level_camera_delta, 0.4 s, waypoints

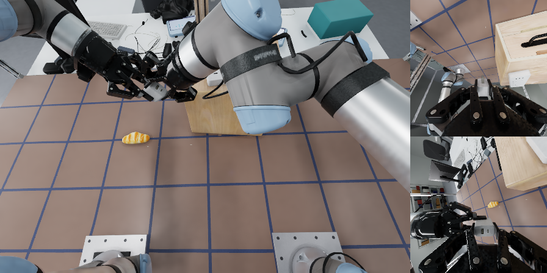R -144 353 304, -67 71 21, 67 70 -25, 48. L -165 371 311, 67 71 -22, 31 0 95, 29. Camera 796, -4 90 43, 100 5 0

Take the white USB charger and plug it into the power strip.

R501499500500499499460 L501499501501501500526
